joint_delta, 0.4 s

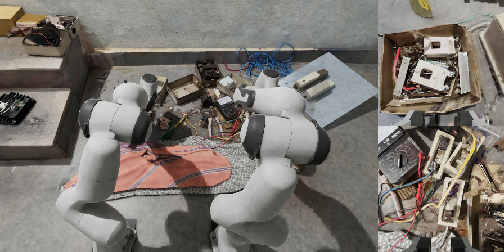R joints -21 11 8 -124 -2 135 43, 541 -387 208, 0 0 -100, -18 -98 0, 17. L joints -29 34 21 -111 0 146 -27, 629 184 103, 9 18 -98, 87 -50 -1, 31. Camera -179 -43 1141, 56 -1 -83, 2 -100 3

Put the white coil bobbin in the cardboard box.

R500500500500500500500502 L512558441591446411501529
